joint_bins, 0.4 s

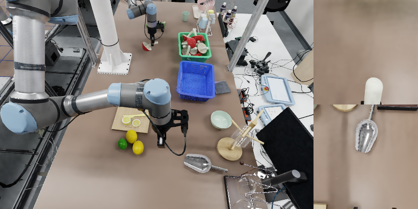R joints 101 -96 110 -107 131 -8, 434 -835 332, 10 -6 -99, -1 -100 5, 52. L joints -22 -115 -114 -86 -105 -85, 309 163 98, 0 0 -100, 18 -98 0, 20. Camera 420 -1130 1011, -3 57 -82, 100 6 1

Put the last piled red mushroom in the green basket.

128 128 128 128 128 128 150 128 128 128 128 128 128 1
